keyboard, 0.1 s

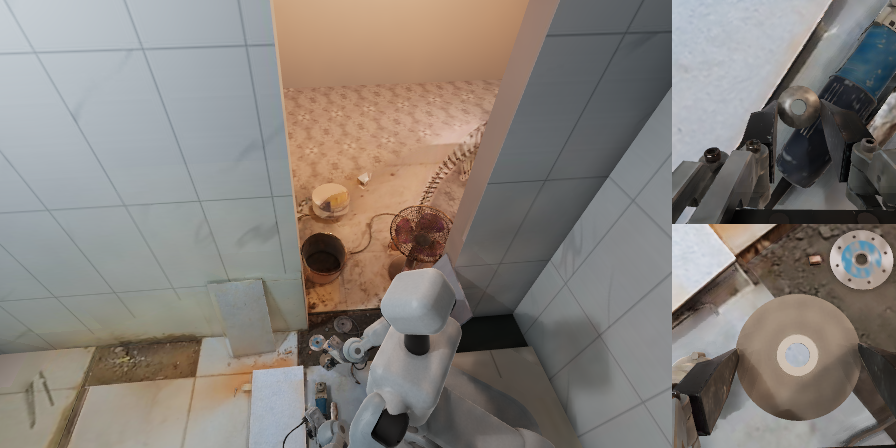R -37 1644 699, -38 89 24, 52 -1 85, 78. L -100 1634 424, -29 89 35, 77 0 64, 27. Camera 1768, 0 72 70, 100 0 0

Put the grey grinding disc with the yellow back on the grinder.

R> a3 f1 s13 q2 x16 L> x15
